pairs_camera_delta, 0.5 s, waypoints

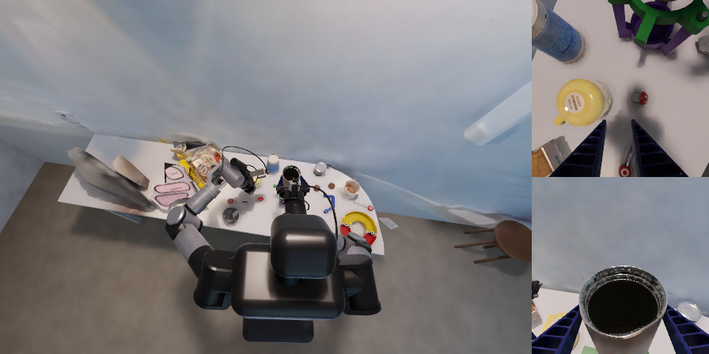R 119 -4 1066, -5 -81 58, 100 -5 1, 84. L -60 43 1202, 38 20 91, 28 91 -31, 31. Camera 1270, -1 -40 -92

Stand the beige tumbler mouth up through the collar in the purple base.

R: position x=+2 y=+35 z=+79 rotation rx=-0.1 ry=+0.5 rz=-0.3 grip=-41 | L: position x=+0 y=+0 z=+0 grip=+1
